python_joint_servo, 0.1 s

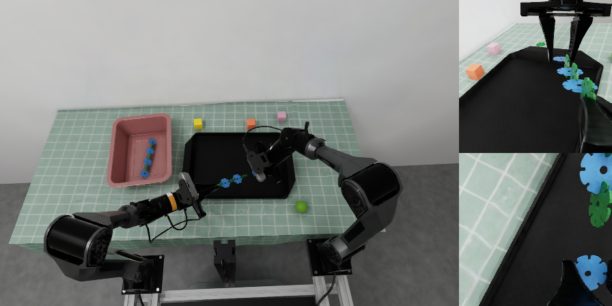R joints 21 99 -58 28 49 -109, 276 -98 107, 1 39 -92, 92 36 16, 31. L joints -21 84 -14 51 -58 -11, 211 55 147, 39 -87 -30, -92 -37 -13, 1. Camera -111 20 932, 49 -3 -87, -8 -100 -1
right.servo_j([0.366, 1.720, -1.017, 0.493, 0.863, -1.906])
right.gripper.move(0.031)
left.servo_j([-0.364, 1.464, -0.240, 0.888, -1.018, -0.185])
left.gripper.move(0.001)

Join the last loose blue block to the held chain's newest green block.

right.servo_j([0.367, 1.712, -1.022, 0.493, 0.872, -1.905])
right.gripper.move(0.025)
left.gripper.move(0.000)
